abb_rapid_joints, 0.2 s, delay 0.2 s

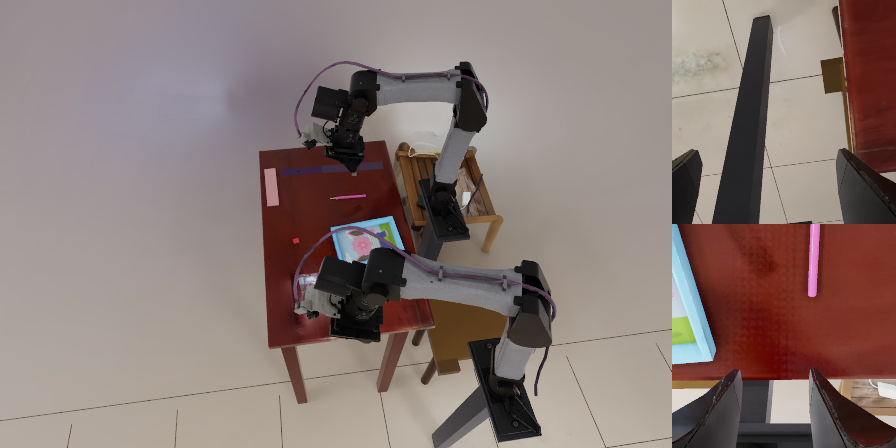R joints -13 87 80 -70 -4 -11, 268 -317 175, 23 2 -97, -3 -100 -2, 29. L joints -22 99 92 -71 -3 -11, 307 142 174, 21 -3 -98, -18 -98 -1, 56. Camera 411 487 1076, -7 -56 -82, -99 13 0
T_ROB_R: MoveAbsJ [-13.4,86.8,79.6,-70.3,-4.0,-10.8], vmax, fine, tool0;
T_ROB_R: g_MoveTo 29.1;
T_ROB_L: MoveAbsJ [-21.6,98.8,92.3,-71.2,-2.7,-10.7], vmax, fine, tool0;
T_ROB_L: g_MoveTo 56.4;

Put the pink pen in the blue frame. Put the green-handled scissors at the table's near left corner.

T_ROB_R: MoveAbsJ [-14.3,90.3,73.6,-64.8,-2.7,-12.3], vmax, fine, tool0;
T_ROB_R: g_MoveTo 28.2;
T_ROB_L: MoveAbsJ [-27.9,108.4,95.8,-68.6,-3.0,-15.3], vmax, fine, tool0;
T_ROB_L: g_MoveTo 56.2;
